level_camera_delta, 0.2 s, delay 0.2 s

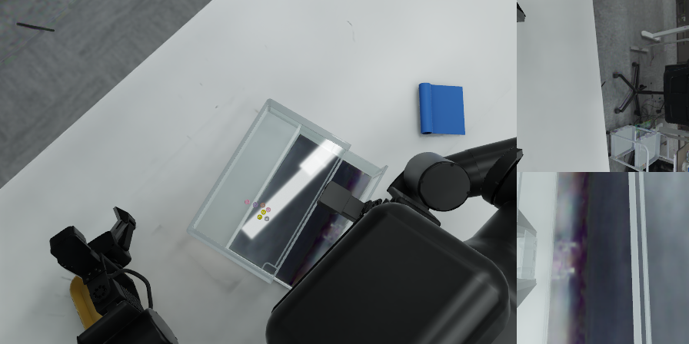R 192 980 19, -18 98 -10, 51 18 84, 41. L -320 910 48, -45 61 65, 82 0 57, 107. Camera 1030, 0 99 16, 100 0 0

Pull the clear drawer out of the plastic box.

R518502490499500498519
